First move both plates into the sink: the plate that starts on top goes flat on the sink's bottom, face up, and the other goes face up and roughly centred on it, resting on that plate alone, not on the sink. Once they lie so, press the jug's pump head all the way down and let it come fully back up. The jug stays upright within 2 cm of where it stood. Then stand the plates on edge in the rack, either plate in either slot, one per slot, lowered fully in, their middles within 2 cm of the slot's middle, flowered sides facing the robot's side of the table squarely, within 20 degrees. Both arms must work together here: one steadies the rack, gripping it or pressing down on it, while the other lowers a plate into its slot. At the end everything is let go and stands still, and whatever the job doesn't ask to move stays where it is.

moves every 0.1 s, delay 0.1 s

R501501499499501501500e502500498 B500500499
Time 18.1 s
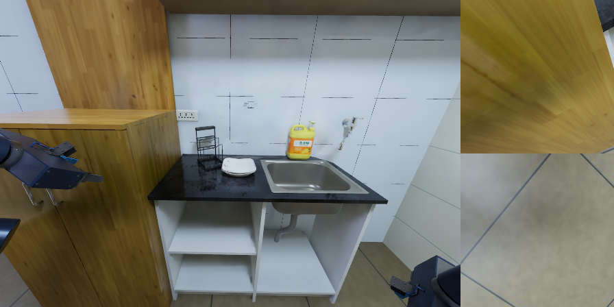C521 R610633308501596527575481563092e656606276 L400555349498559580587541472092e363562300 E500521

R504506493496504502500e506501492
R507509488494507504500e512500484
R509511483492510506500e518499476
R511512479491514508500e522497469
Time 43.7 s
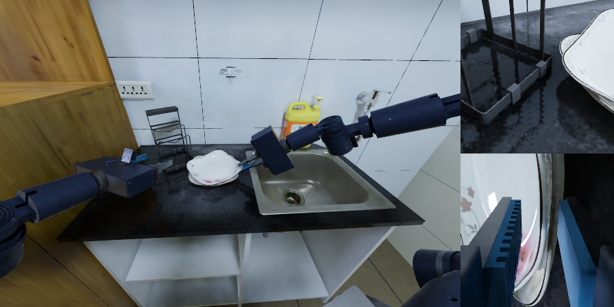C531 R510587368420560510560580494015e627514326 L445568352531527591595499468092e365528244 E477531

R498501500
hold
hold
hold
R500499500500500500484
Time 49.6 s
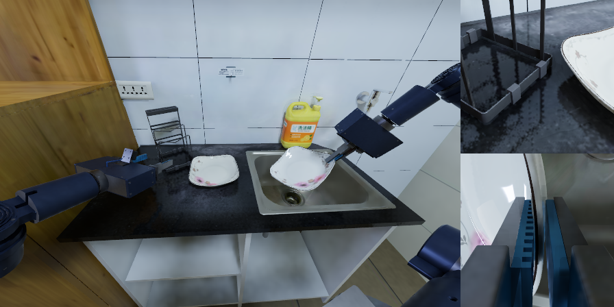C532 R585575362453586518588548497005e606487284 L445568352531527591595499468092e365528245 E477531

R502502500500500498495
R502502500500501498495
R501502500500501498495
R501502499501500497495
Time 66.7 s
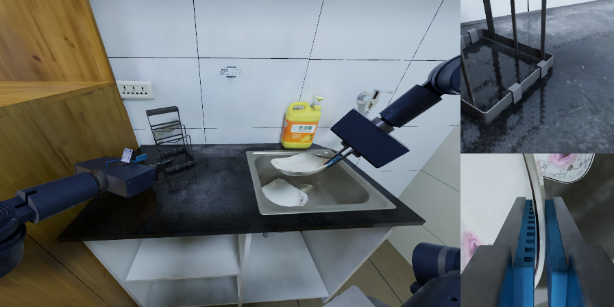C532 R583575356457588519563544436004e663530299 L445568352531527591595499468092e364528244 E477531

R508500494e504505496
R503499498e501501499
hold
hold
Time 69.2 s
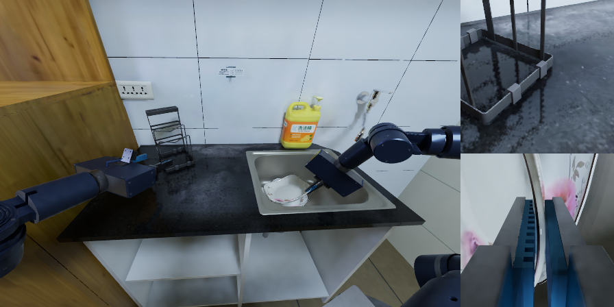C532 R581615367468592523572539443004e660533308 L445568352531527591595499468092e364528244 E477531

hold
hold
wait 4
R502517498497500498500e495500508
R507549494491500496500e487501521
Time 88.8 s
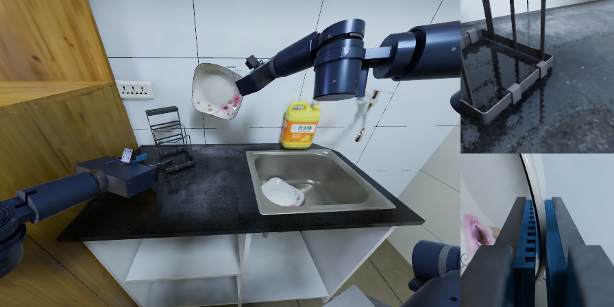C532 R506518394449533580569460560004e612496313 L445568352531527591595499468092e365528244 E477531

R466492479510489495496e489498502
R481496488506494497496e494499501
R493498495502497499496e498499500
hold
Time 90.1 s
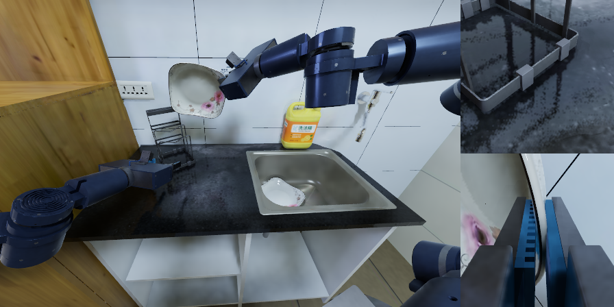C532 R493515386440527575556447564004e608495314 L447579364517538591598498483092e382523252 E477531

L509516522497487502500e562494512
L511511515499490502500e551498507
L508505509500494501500e532500504
L504502503e512500501
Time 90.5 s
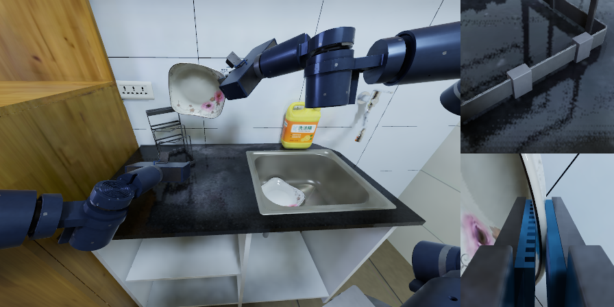C532 R493515386440527575556447564004e608495314 L450586372500542591600500500092e405521258 E477531

hold
hold
hold
hold
L501500503500500500460
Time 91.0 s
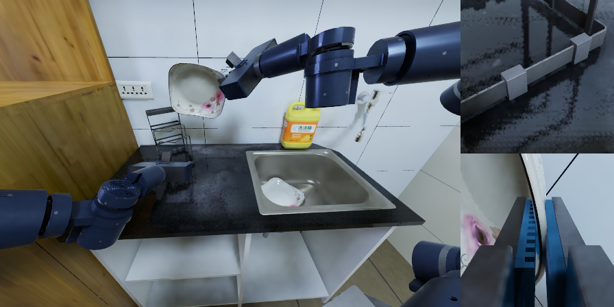C532 R493515386440527575556447564004e608495314 L451586373499542591600500502092e408521258 E477531

L501501507500500500460
L501502509500500500460
L501502509500500500460
L500502506500500500460
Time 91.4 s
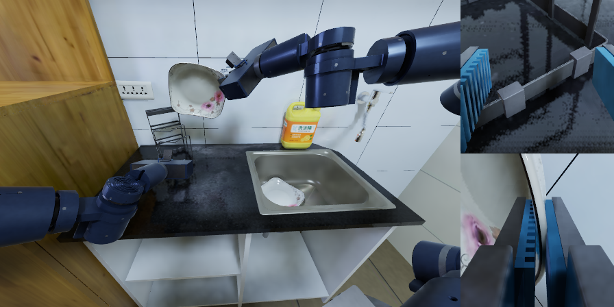C532 R493515386440527575556447564004e608495314 L451586376499542591600500502034e410522259 E477531

L500502506500500500476
L500502508
L500503508
L500503507
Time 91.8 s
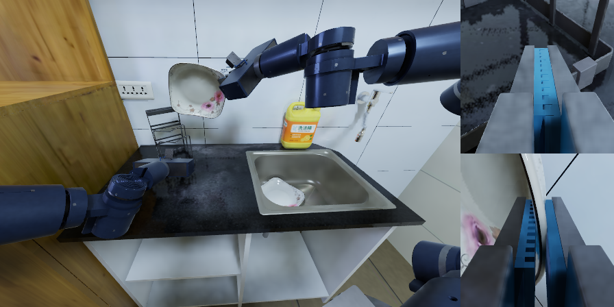C532 R493515386440527575556447564004e608495314 L451587379499542591600500502000e411524260 E477531

L500503508
L500504508
L500505507
L500505508
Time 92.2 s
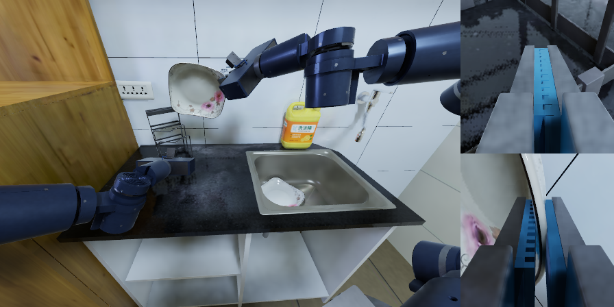C532 R493515386440527575556447564004e608495314 L451588382499542591600500502000e413527261 E477531

L500504506
L501505503
L501506502
L500506501
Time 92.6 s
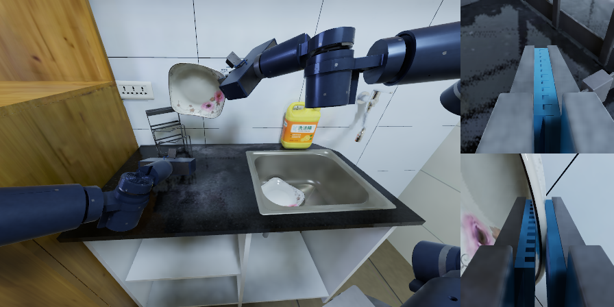C532 R493515386440527575556447564004e608495314 L451590384498542591600500502000e414529263 E477531

L500505500
L500505500
L500505500
L500504500
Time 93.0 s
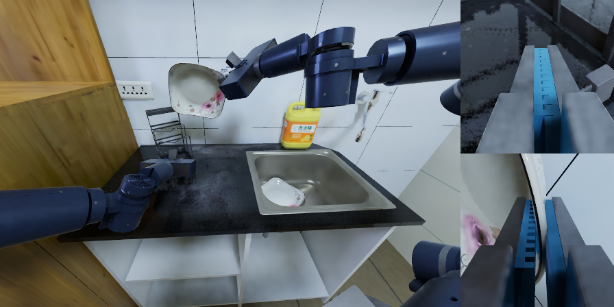C532 R493515386440527575556447564004e608495314 L451591385498541591600500502000e414531263 E477531

L500504500
L500500500
L500500500
hold
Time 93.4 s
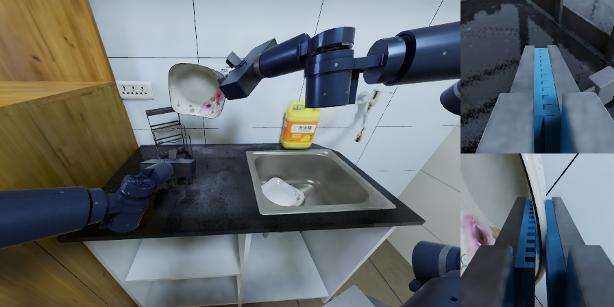C532 R493515386440527575556447564004e608495314 L451592385498541591600500502000e413531264 E477531

hold
R498499501e498499500
R493497504501499501496e495499500
R486495507502497502496e492499500
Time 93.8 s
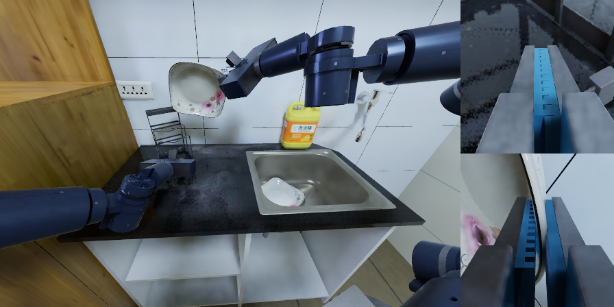C532 R493514387439526575557448564004e608495314 L450592385498541591600500502000e414531263 E477531

R480493509502495503497e489499501
R476493510502493504497e486499501
R473494510503492503497e483499501
R472497509503491501497e481499501
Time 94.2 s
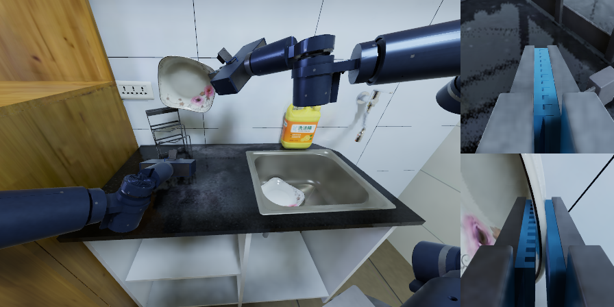C532 R484511391432521571554449567004e603495314 L450592385498541591600500502000e414531263 E477531

R470501506503489499497e479499501
R472506503503489497497e479500501
R475511501502489495497e479501500
R477516498501488493497e479501500
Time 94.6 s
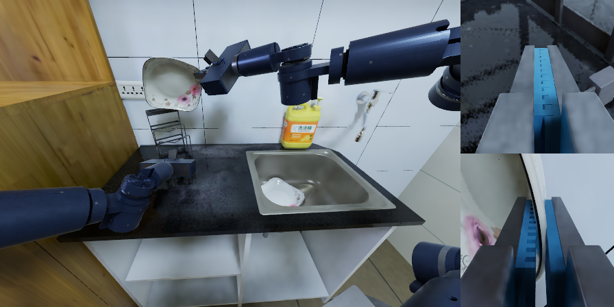C532 R472513393422519560542445572004e594495314 L450592385498541591600500502000e414531263 E477531

R482520498500489492497e480502500
R488524497500490490497e482502500
R493524497499492490497e483502500
R496523497499494489497e485502499
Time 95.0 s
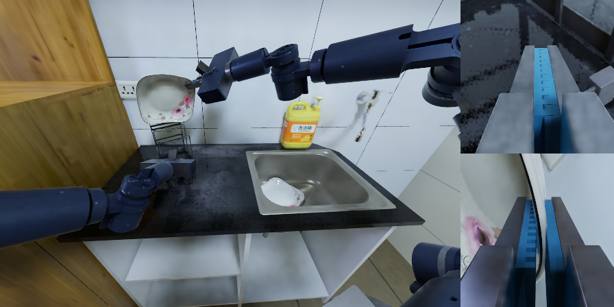C532 R465521392417530547523442578004e586495314 L450592385498541591600500502000e414531263 E477531

R499521498499496491497e487502500
R501516498499497493497e491501499
R501509499499498496497e495501500
R500503500e498501500
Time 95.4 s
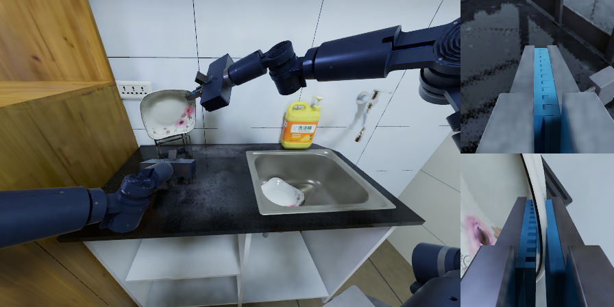C532 R464529391418541541511441580003e581496314 L450592385498541591600500502000e414531263 E477531

hold
hold
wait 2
R499507501499500499497e499502503
R497525504497500498497e499508513
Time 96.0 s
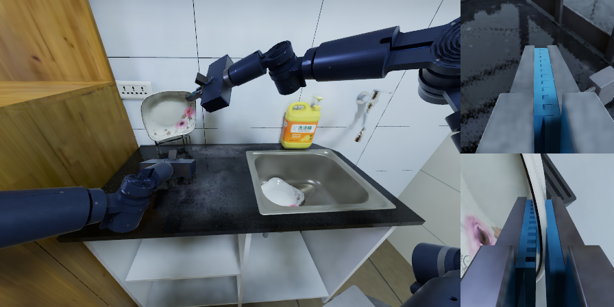C532 R464530391418542540510441580003e581497315 L450592385498541591600500502000e414531263 E477531

R495544506496500496497e500516524
R494554507495500496497e501523530
R495553507495500497497e502525530
R497544506496500498497e502523525
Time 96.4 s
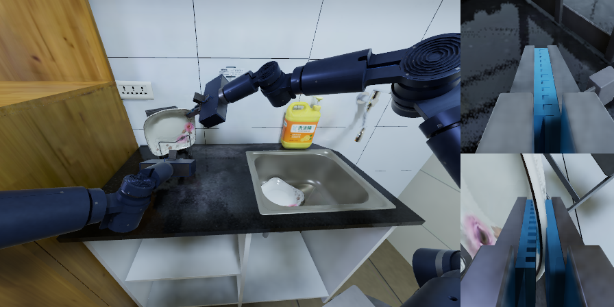C532 R461548392420548537506446584003e580503323 L450592385498541591600500502000e414531263 E477531

R499528505e501515516
R500510502e501506506
hold
hold
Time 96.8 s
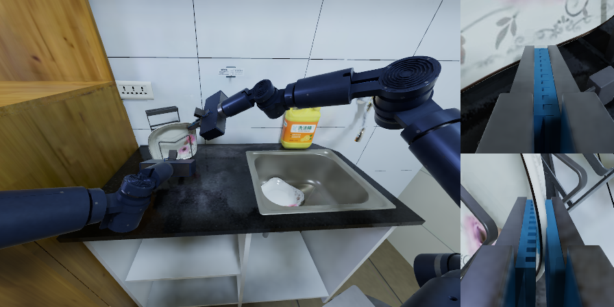C532 R461558394421550536506448585003e581509329 L450592385498541591600500502000e414531263 E477531

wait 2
R500501500
R500502500
R500502500
R500502501
R499502501499500499497
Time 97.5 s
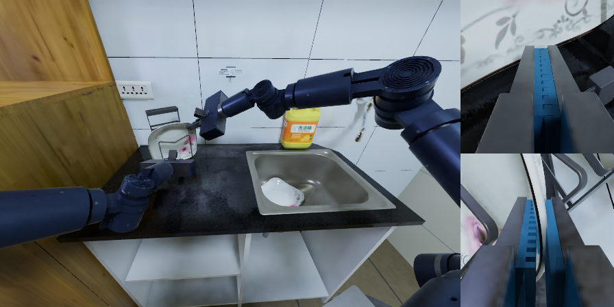C532 R461558394421550536506448585003e581509329 L450592385498541591600500502000e414531263 E477531

R499502500
R500502500
R500503500
R500503500
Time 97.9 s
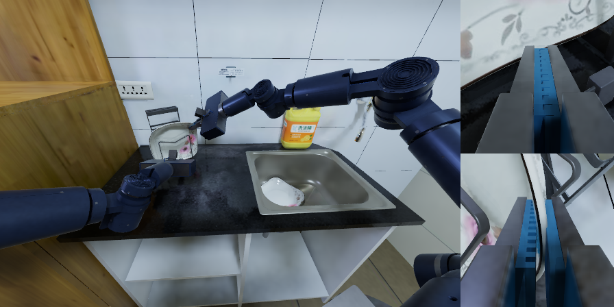C532 R461559395422550536506449586003e581509330 L450592385498541591600500502000e414531263 E477531

R500503500
R500503500
R500502500
R500502500
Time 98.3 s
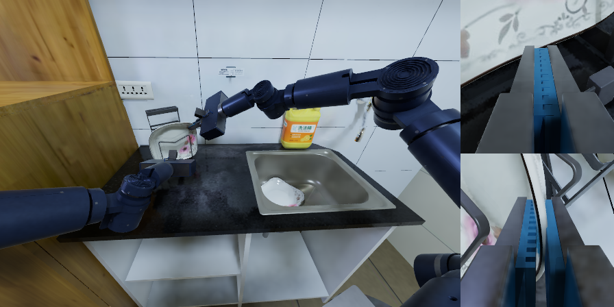C532 R461559395421550536506448585003e581509330 L450592385498541591600500502000e414531263 E477531

R500503500
R500503500
R500500500
R500500500
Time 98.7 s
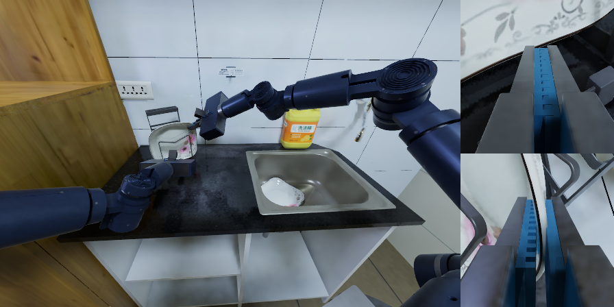C532 R461559395421549537507448585003e581509330 L450592385498541591600500502000e414531263 E477531

hold
hold
R500501500500500500533
R500500500500500500533
R500500500500500500519
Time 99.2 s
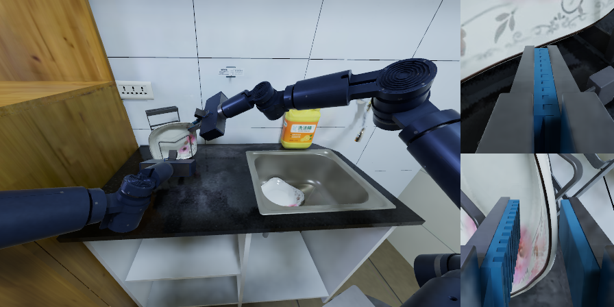C532 R461559395421550537507448585026e581510330 L450592385498541591600500502000e414531263 E477531

hold
hold
hold
hold
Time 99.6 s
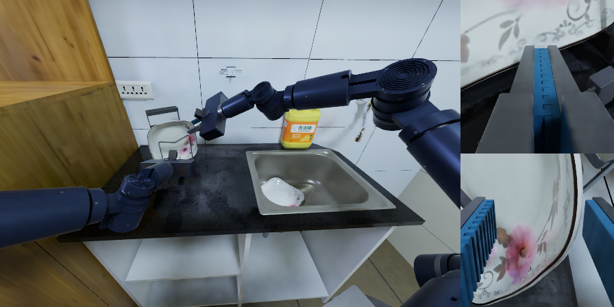C532 R461559395421550537507448585036e581509330 L450592385498541591600500502000e414531263 E477531

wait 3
R505497499
R510494497
R512492497
R511493497
R516477496
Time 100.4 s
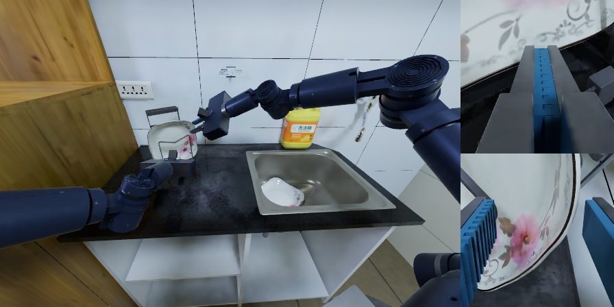C532 R464558394421550536507449586036e584507329 L450592385498541591600500502000e414531263 E477531

R521461495
R520457496
R517460496
R509478497
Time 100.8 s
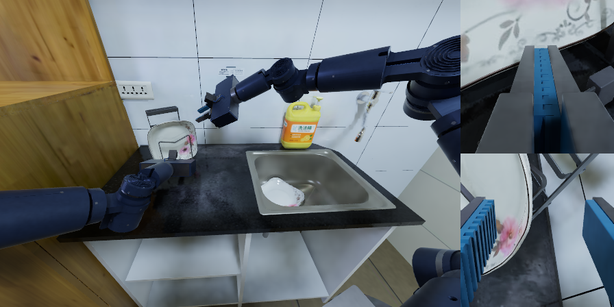C532 R472544391421550536506449586036e590501323 L450592385498541591600500502000e414531263 E477531

R502493499
hold
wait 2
R502503500499501500500e500499499
R506512498496502498500e500498497
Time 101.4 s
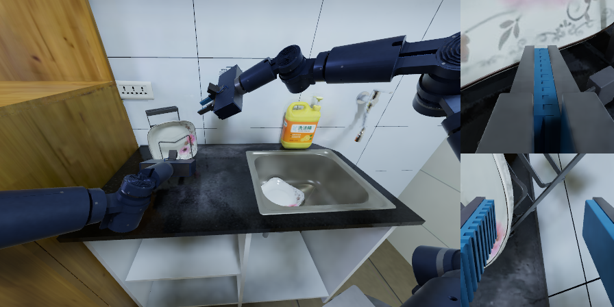C532 R474539391421550536507448585036e591499320 L450592385498541591600500502000e414531263 E477531

R513522496492504496500e499496494
R521533494489506494500e499494491
R530540494486509493500e499492488
R540544495484513492500e499491486
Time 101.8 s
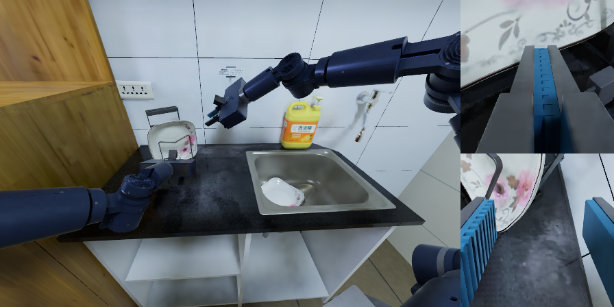C532 R482552390428560535511460591036e591498318 L450592385498541591600500502000e414531263 E477531

R550547495482516492500e500491484
R560547495480520493500e500491483
R569543496479525494500e501490481
R576538495479528495500e501491481
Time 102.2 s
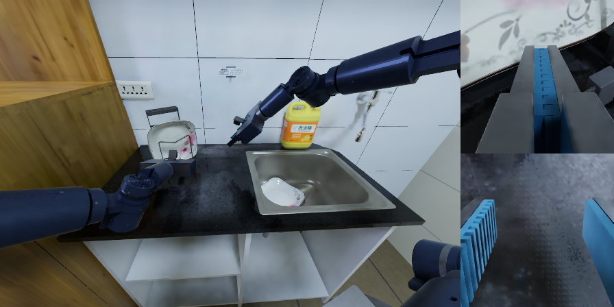C532 R505573388445577532534486593036e591494311 L450592385498541591600500502000e414531263 E477531

R578531493480530497500e502492481
R582525492481533498500e503492481
R581518491483534500500e504493482
R576512488484534503500e505494482
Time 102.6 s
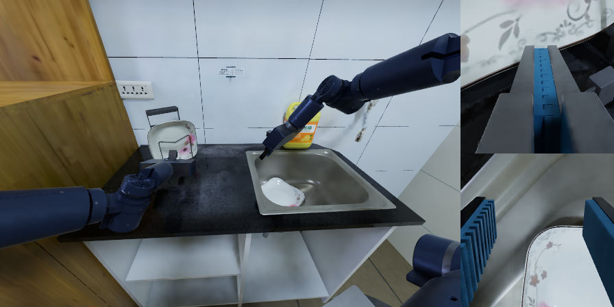C532 R540586385463589528573509567036e592491303 L451592385498541591600500502000e414531264 E477532

R569506487486535505500e505494483
R562502486488533506500e505495484
R552499486490529506500e505496486
R543497487492526507500e505497488
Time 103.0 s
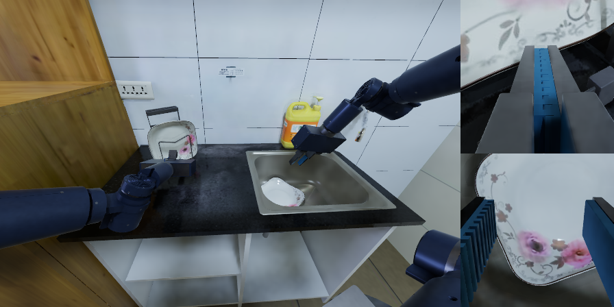C532 R569589379470592526595525520036e594488296 L451592385498541591600500502000e414531264 E477532

R534497490494521506500e504498490
R524497492496515505500e504498493
R513498495498508503500e502499496
R505499499499503501500e501500498
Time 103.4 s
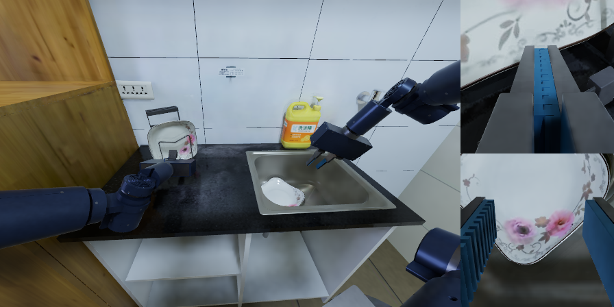C532 R582588375470592526594533491036e595487293 L451592385498541591600500502000e414531264 E477532

hold
hold
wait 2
R500507503501500501500e505501504
R500526510502498502500e516506517
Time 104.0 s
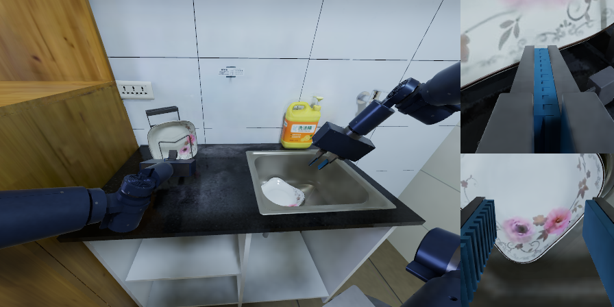C532 R583589375470592527593534489036e597488294 L451592385498541591600500502000e414531264 E477532

R501546516502497502500e529513532
R505559517503498502500e537520538
R509562512502499502500e540525537
R511553505501501501500e535524529
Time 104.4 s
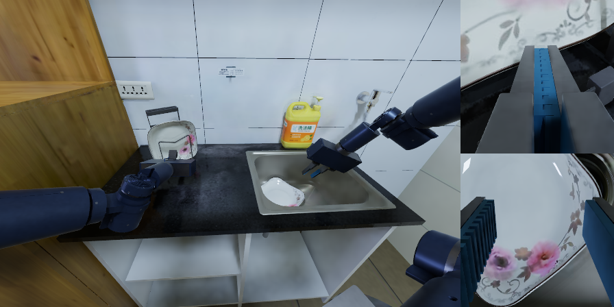C532 R584608382466589530593537495036e607493304 L450592385498541591600500502000e414531264 E477531

R508534501e522516517
R503514500e509507507
R500503500
hold
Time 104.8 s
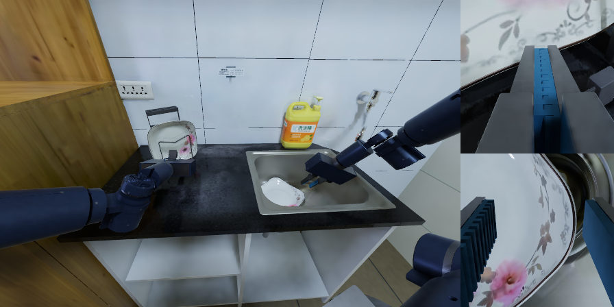C532 R586620382466589530592538494036e616500312 L450592385498541591600500502000e414531264 E477531

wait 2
R498511500e506506507
R492534500e519521520
R492548499e529533527
R496538498e524528520
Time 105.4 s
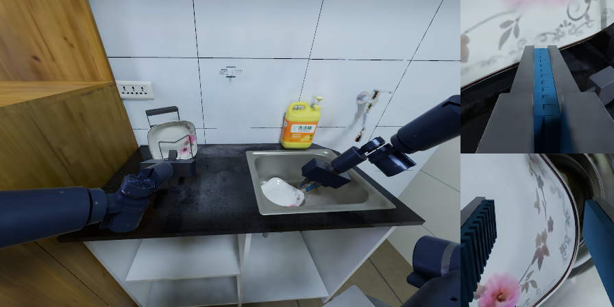C532 R584629383466589531593537495036e620504316 L450592385498541591600500502000e414531264 E477531

R500517498e511513508
R501504499
hold
hold
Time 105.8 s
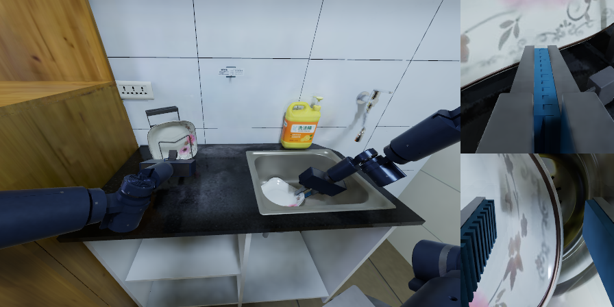C532 R583636382466589530593537494036e625510321 L450592385498541591600500502000e414531263 E477531

hold
R500499500500500500463
R500499500500500500463
R499500500500500500482
R500500500500500500486
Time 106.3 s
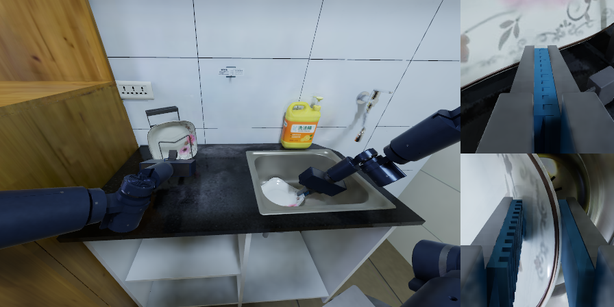C532 R583636382466589530592538494014e625510321 L450592385498541591600500502000e414531263 E477531

R500500500500500500486
R500500500500500500486
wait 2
R501488498
R502476496
R502461494500500500487
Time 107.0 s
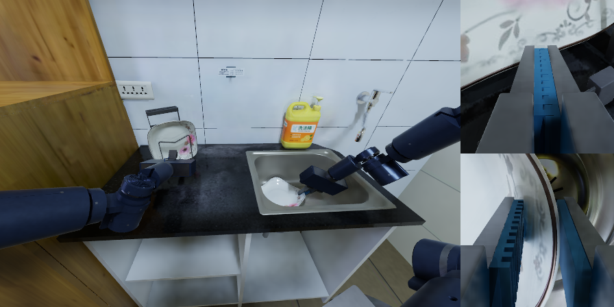C532 R584633382465589530592538494012e623507318 L450592385498541591600500502000e414531263 E477531

R503451492500500499489
R503446492501499500492
R504446492501499500495
R504446491
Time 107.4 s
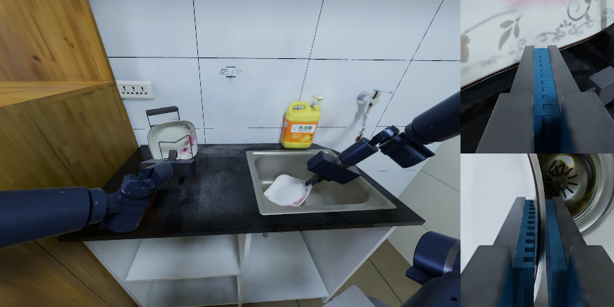C532 R586614377466589529593537494004e613495305 L451592385498541591600500502000e414531264 E477532

R504445491
R504445491
R504447491
R500446490
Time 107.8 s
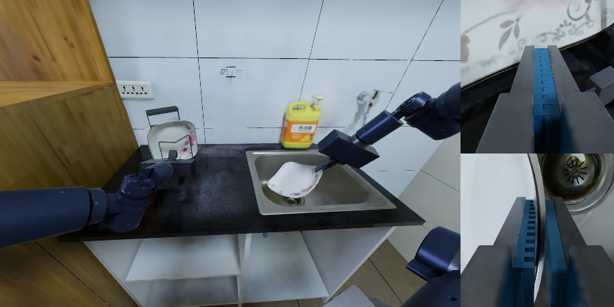C532 R587591373465589529593538495004e605488290 L451592385498541591600500502000e414531264 E477532

R498448490
R489448489
R483451488
R482457488
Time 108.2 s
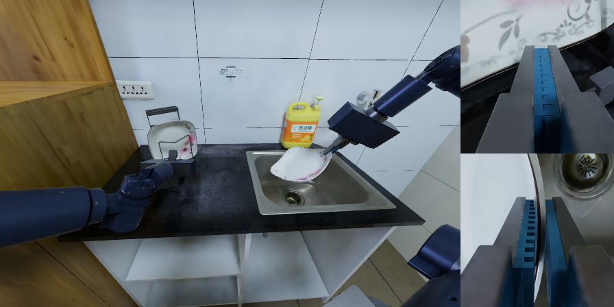C532 R585568368466589529593537494004e598485279 L451592385498541591600500502000e414531264 E477532

R482462490
R490479495
R497495499
R500500500
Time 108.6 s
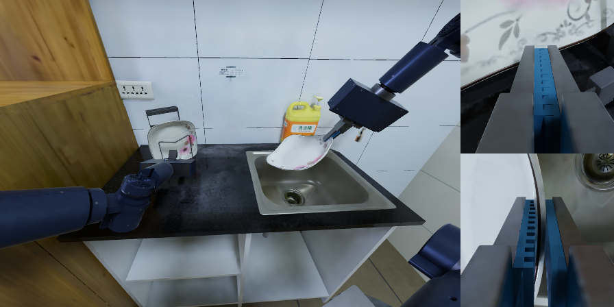C532 R579556365466589529593537495004e593484274 L451592385498541591600500502000e414531264 E477532

hold
hold
hold
R500500501500501499496e499500499
R500501504502500498496e498500499
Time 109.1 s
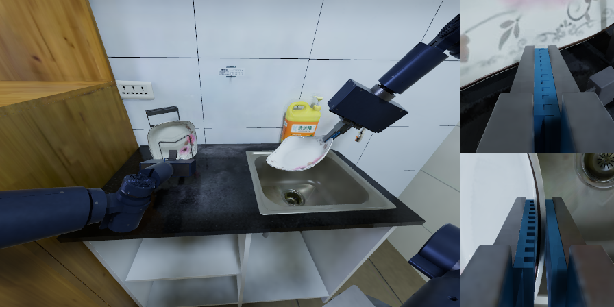C532 R579556365467590529593537494004e593484274 L451592385498541591600500502000e414531264 E477532

R501503509504499496496e497500499
R501505514505499494496e496500500
R501505518507498492496e496500500
R501505521509498490496e495500500
